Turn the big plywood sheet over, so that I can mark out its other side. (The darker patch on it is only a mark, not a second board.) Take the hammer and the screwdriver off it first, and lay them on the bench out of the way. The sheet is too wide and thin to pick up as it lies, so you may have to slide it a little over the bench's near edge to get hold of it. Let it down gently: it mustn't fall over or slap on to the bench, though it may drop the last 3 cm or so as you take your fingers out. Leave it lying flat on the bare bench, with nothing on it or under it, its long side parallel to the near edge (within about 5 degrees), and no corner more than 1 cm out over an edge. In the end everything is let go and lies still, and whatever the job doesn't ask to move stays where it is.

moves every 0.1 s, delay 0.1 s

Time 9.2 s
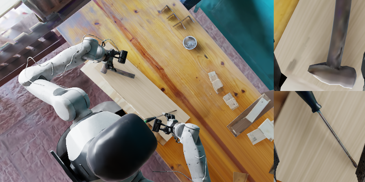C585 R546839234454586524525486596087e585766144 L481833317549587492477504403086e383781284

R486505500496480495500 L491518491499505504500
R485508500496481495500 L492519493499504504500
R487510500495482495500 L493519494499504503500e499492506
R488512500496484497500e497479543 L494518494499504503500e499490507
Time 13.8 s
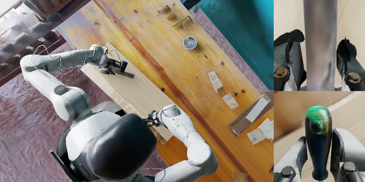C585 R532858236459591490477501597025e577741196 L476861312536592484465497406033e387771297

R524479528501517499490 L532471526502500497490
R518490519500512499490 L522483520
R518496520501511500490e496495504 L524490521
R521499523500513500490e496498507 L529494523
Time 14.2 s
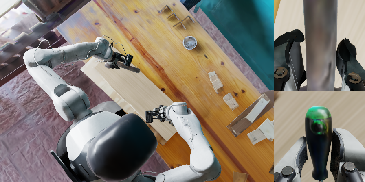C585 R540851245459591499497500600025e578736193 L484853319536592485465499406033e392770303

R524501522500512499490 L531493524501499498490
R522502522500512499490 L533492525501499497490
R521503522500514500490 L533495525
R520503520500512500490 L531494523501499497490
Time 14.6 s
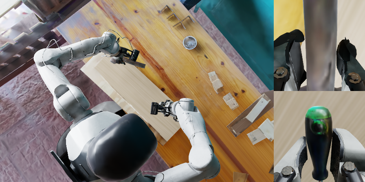C585 R548851254459591507516500599025e577737195 L493854327535592485465498406033e401779306

R520503520500512500490 L532493524501498497490
R521503522499514500490e495506510 L532494526e532509512
R520503520499512499490e495505510 L530494524e529504512
R521503520500511499490 L530493525
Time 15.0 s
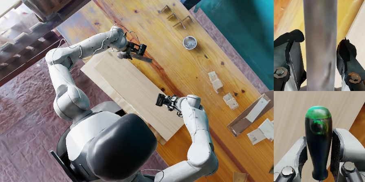C585 R557851263461591514534500594025e576739197 L504855336536592486467499406033e413786309

R521503522500513500490 L532494526
R520503520500512500490 L530493523
R519504520500512500490 L531492524
R521504522499513500490 L532494526501499498490e536495511
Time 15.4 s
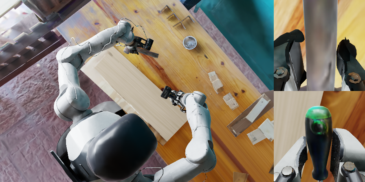C585 R565852272464591521550499587025e575743200 L513855344536592486466499406033e425789311

R520503520499512500490 L530492524501498498490e532490511
R521504521500512500490 L530493524
R522505523500514500490 L531497525
R521506521500513499490 L530497522
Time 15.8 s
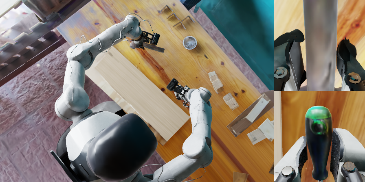C585 R573852281469591527565500576025e573748204 L523857353536593487467500405033e438787314

R515511515500507500490 L524500517499499497490
R510515511500504500490 L517504513500499497490e522487505
R507516508 L511507510
R505513506499502500490 L510505508
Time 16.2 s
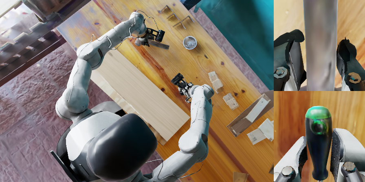C585 R579856287472591530572499569025e570755207 L530861358537592487468500405033e450785315

R505511505 L510501507
R503508503 L509497506
R501507501 L506495505
R501507501 L506495503
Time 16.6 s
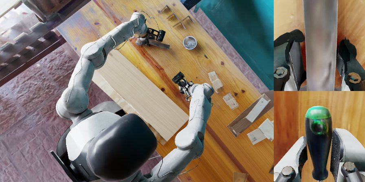C585 R581860289473591530574499568025e568761209 L531864359537592487468500405033e455783315

R500508500 L505497503
R500509500 L505498502
R500508500 L504499502e503492503
R500506500 L503499501e502492504
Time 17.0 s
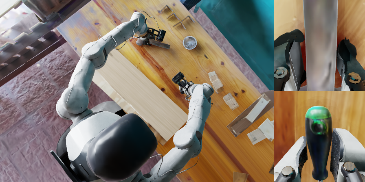C585 R582862289473591530574499568025e567764210 L532864360538592487468500405033e456782315

R500503499 L501499502
hold
hold
hold
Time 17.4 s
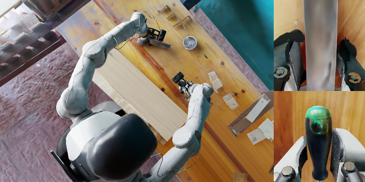C585 R582863289473591530574500568025e566766210 L533864360539591487468500405033e456780316

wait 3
R500501500500501500532 L500499501500499500525
R500500500500501500532 L500499501500499500525
R500500500500500500527 L500499500500500500521
R500499501500500500509 L500500499500500500505
hold
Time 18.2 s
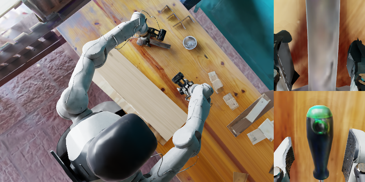C585 R582863289473591530574500568055e566766210 L533864360539591488469501405056e456780316

hold
hold
hold
R499480500 L499478499
R500460500 L499455499
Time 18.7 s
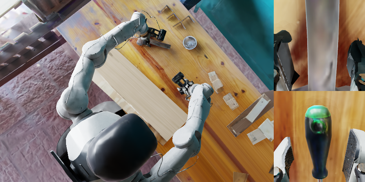C585 R581863289473591530574500567056e567764210 L533863360538592488469500405056e455779317

R504456493501500502500 L491457494497505498500
R505466485501500504500 L481471485495509498500
R503484486500500503500 L483489490497505500500
R502495483501499504500 L480500489496506500500
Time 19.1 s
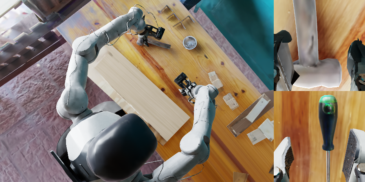C585 R582849285469590530574503568056e572752205 L528849356539590481464496407056e445774321

R501502475501499507500 L477504480493509499500
R504505467499499508500 L461507481493511501500e498438514
R503502480500500504500e511503483 L467506488495508501500e506449509
R503504480500500505493e511504482 L462505487494509501493e514450505
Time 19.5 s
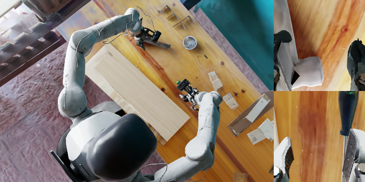C585 R582850276462587530572508569056e577751198 L524850349539587470455490411056e443762324

R500504474500499508493 L456505486493510501493e517456502
R504508466499500508495 L454506482492511501500e517467500
R502505479500500505500 L465504489495508502500e512480499
R501505479500500505500 L469505490496507502500
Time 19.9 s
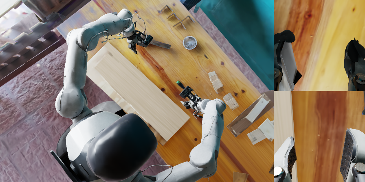C585 R583852266454584529570515569050e581752192 L511852342536583457444483419049e448749325

R500505473500499507500 L474504483494509499500
R505509464498498507500 L471505480493509500500
R507507473498498503500 L478505486495506501500
R508511479497499501500e495502509 L485508489495503501500
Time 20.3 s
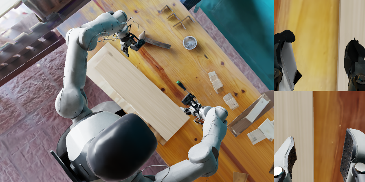C585 R582853257445578530568521571050e579750195 L500853337531579447435477428049e448749325

R504511487498500503500 L486512490495502501500e512506498
R503514486497500502500 L486514491497502502500e514505498
R503512487497499501500e495509508 L487511495498503503500
R502508490 L491508495498502501500
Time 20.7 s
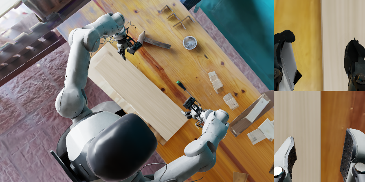C585 R583857252442576528567525570050e577753199 L495857333528576442433472432049e451751325

R502508492498500501500 L493507496498501501500
R501506494 L494505497e512502498
R502506494 L495504498e514501497
R502504496 L495504500
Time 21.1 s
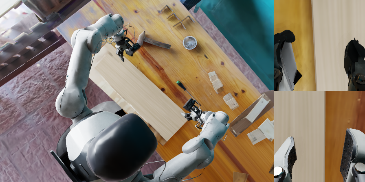C585 R583860249440576527566528570050e575755201 L493860331527575439432470433049e453752324

R502504498 L499502500
R502503498e495505506 L501502500
R501503499e494505507 L500503500e512503497
R501504498 L500503500e514503496
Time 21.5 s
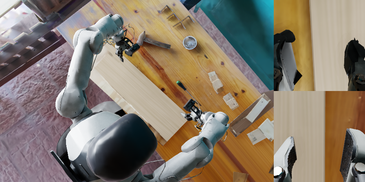C585 R583861249440575527566528570050e575756202 L493861331527575439432470433049e455752324

R501504499 L497504501
R501504499 L497504501
R500504498 L498505500
R500504497 L497505500e507504498
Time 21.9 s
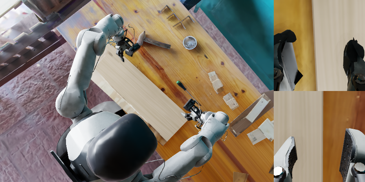C585 R584861249440576527566527570048e574757203 L493861331528574439432470433047e458753323

R500504497e497505504 L497504500e507504498
R500504497e497505504 L496504500
R500504496 L496504500
R500504497 L497504500
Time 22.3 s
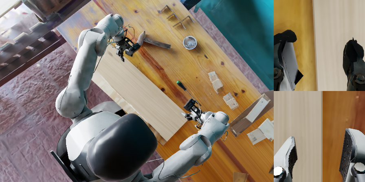C585 R584861250440575528566527570048e573757204 L493861331528574439432470433047e459753322

R500504497 L497504500
R500504497 L497504500
R499504497 L497504500
R499504496 L496504500
R499504496 L496504500
R499504496 L497504500
R499504497 L497504500
R499504497 L497504500
R499501496 L497500500
R499497496 L496496500
R495497492497499501500 L493497495
R494498490497499502500 L491498492e503490499
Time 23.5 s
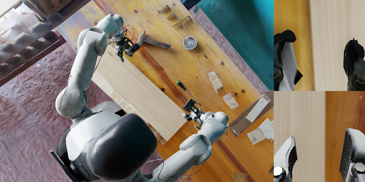C585 R583861248440575526566528570048e573756204 L492860330526575439432470433048e460751323

R492499489 L492499491499501500500e506493498
R492500489499501501500 L493499493
R492499487499503500500e496486505 L496499494500503501500
R489499484499503500500e495484505 L496499494500503501500
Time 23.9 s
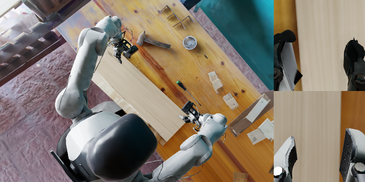C585 R580860245439575526566530569048e573753204 L489860327526575439431470434048e460749322

R486500480498503500500 L495500493500504500500
R485500479499504500500 L495500493500504500500
R484499478499504500500 L495500493500504500500e509496497
R484499478499503500500 L495499492500504500500e510495496
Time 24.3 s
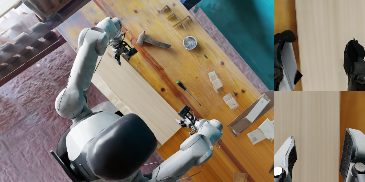C585 R574861238440575529569530565049e572746205 L488860325523575438428470438049e461748322

R491499486 L496499495
R491499488499502501500 L497499496500502501500
R491500488500503500500 L497500496
R490500486 L497500495500503500500
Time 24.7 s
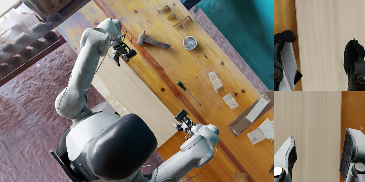C585 R569860233441575530571530563049e571742205 L487860323520575437426470440049e463747321

R494500490 L498499497
R496500492499501500500 L498499497
R496500493 L498499497e507498497
R495500492499502500500 L498500497500501500500e508498497
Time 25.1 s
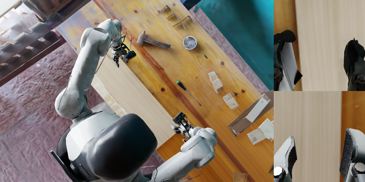C585 R567860230442575531572531562049e571740204 L486860321519575436425470442049e464746321

R496500493 L498500498
R496500493 L498499498500502501500
R496500493500501500500e504496494 L498499498
R496500493e504497494 L499499498
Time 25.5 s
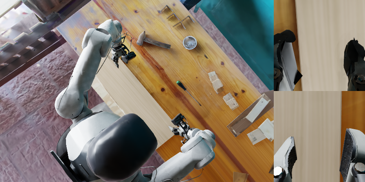C585 R565860228442575532573531561049e571739204 L485860320518575436424470443049e466746320

R497499496
hold
hold
hold
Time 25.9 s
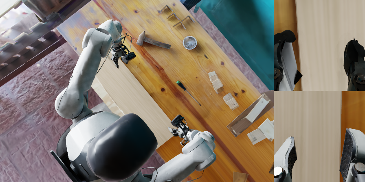C585 R564860226442575532574531560049e572738203 L485860320518575436424469443049e465744320

R501487499503497498500 L500488501503501498500
R501473499506495495500 L500476501505502497500
R500474496508493493500 L496474502506502496500
R497482490508492492500 L490480501507502495500
R492491484508491492500 L480489500508502495500
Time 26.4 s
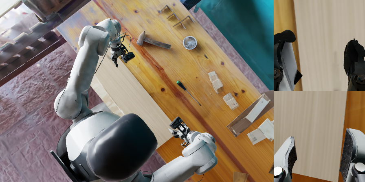C585 R563853225445576534570520569049e571730201 L484853320519579441421477444049e463735320

R491495481509491492500e503486486 L474494499508503495500
R490498480509492493500e506490485 L472497499508503495500
R490498482509492493500 L472498499508502495500e471483501
R491499482508492493500 L472498499508502495500e470485501
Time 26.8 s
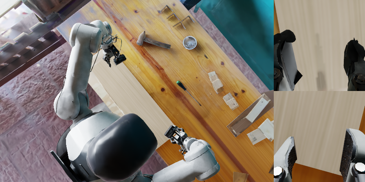C585 R559851218449578537561502579049e571725197 L473851321522584450417490446049e456726320

R492499481508493493500 L474497498508502494500
R492499481508493493500 L475498498508502494500
R492499482507492493500 L474498498507502495500
R492499482507492493500 L474498498507502495500
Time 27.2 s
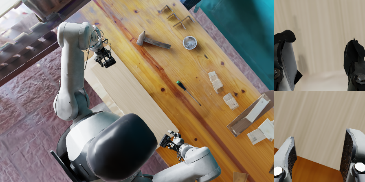C585 R556850211453578541550485585049e572723195 L462851320527587460414503449049e446721319

R492499482508492493500e505500492 L475499499508502495500
R492499482508493493500e505501492 L475499498508502495500
R493499483508493493500 L476499497508502495500
R492500482507492493500 L476499496508502495500
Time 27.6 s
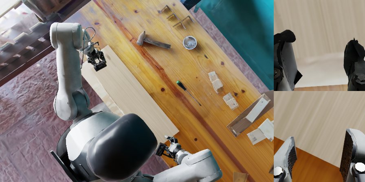C585 R552850205456577546537469588049e573724193 L452851320532589469413516454049e440718318

R491501481507492493500 L476499496508502495500
R491500482508492493500 L475499496508502495500
R491500481507492493500e507509495 L476499495508502495500
R492501481507492493506e508509493 L476499494508502495506
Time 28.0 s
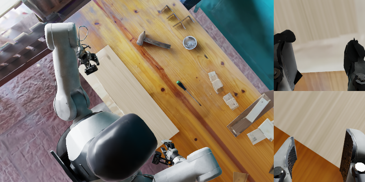C585 R549849199458576550521455587049e574727194 L443850319539590479413528460049e435717318

R493500484509492493506 L477499494509502495506
R492500482508492493507 L477500494509502495508
R492500482508492493500e517500464 L477500493508502495505
R494499486509493493506e515500463 L476501492508502495506
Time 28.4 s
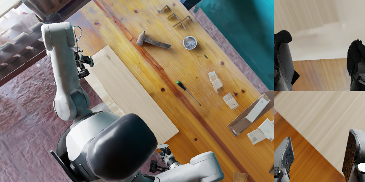C585 R545849192459574553504443582056e578730188 L435850318546588490414541469056e431718318

R496499487509493492500 L477501492508502496500
R494499486508493492506 L477500492507502496506e472506497
R493499484508492493500e510499451 L478500493507502495505e466504494
R492500482510491492507e509498434 L478500497510501494507
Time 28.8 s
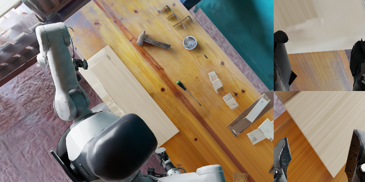C585 R542849187459571558487433573063e583731175 L426850314551586497416550478063e425722318

R496500485512492490505 L477501496510502494505
R498501490507496493500 L483501496506501497500
R499502491504497496500 L486503499505500498500
R497503490504496496500e498503469 L488503499505501497500e477505492
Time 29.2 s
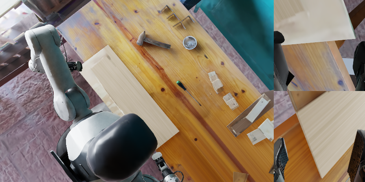C585 R539848181460567562472426562068e585731156 L418850313557582505419557486069e414725316

R499504490503497496500e497503469 L488504498503501497500
R500505494502499498500 L492505500
R500507495 L494506500
R499507494 L495506499
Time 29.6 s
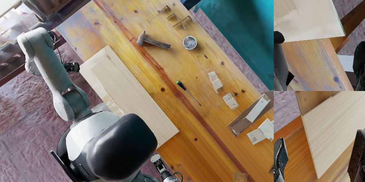C585 R537850178460566563467425558068e584733147 L414852312560580507421560489069e407727314

R498506495501500499500 L495506499
R499506495e499506487 L496505499
R499507495 L495505499
R500505496 L496504500
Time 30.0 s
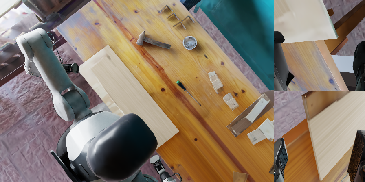C585 R537852177460566564467425557068e584735144 L413854311560580507421560489069e405729314

R500503497 L498503500
R500502498
R500501498
R500501499
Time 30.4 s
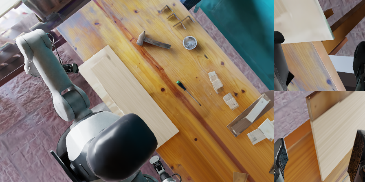C585 R536853176460566564467425557068e584737142 L412854311560580508421560489069e404731313

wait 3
R494511508 L509509502502500497500
R487521517 L519519503502500493500
R487515516 L518516502501500494500
R488514515501500501492 L516514503501500495491e494518500
R488519518500500500492 L518517503501500494491e493522499
